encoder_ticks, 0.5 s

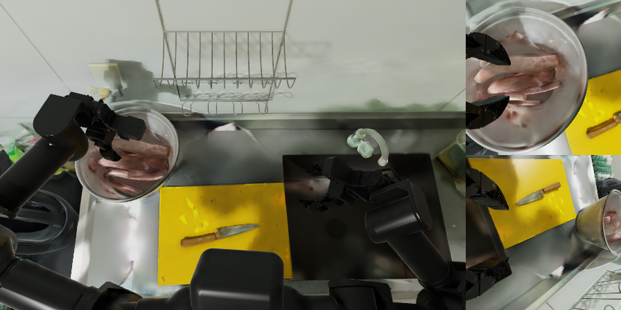R joints 3 -59 -14 -147 -21 68 68, 335 -208 213, 20 58 -79, 94 -33 0, 82. L joints 69 114 70 -102 11 18 -83, 461 331 224, -4 -7 -100, -96 28 2, 56. Camera 70 20 1239, 34 -2 -94, -1 -100 2
2084,1376,1890,371,1807,2825,2816,82,2828,3350,2841,888,2179,2249,1104,56

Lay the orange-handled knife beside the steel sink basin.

1567,1476,2560,332,1879,3000,2749,64,2803,3166,2870,790,2283,2174,1069,56
